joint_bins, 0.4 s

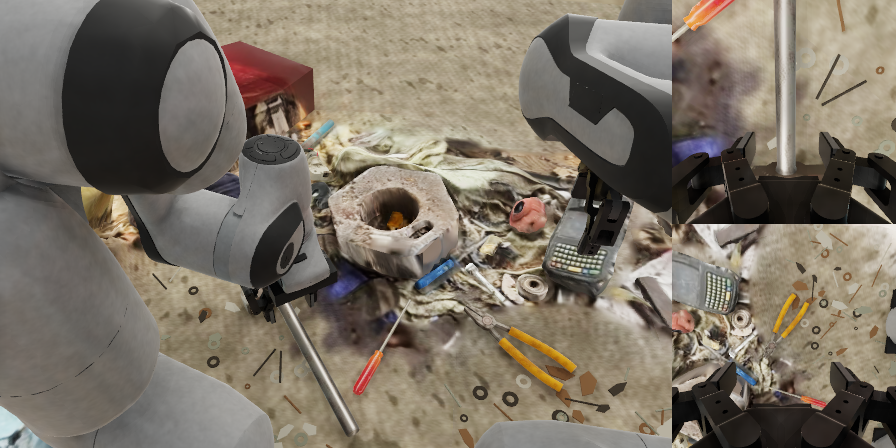R joints 1 -40 -1 -153 -1 113 45, 337 -211 313, 2 -1 -100, -100 0 -2, 85. L joints -16 -7 8 -171 3 165 88, 317 164 64, 1 0 -100, -61 79 -1, 58. Camera -196 -8 850, 66 12 -74, 18 -98 0

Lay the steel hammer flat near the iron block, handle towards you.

128 128 128 128 128 128 128 255 129 150 121 131 105 146 144 173
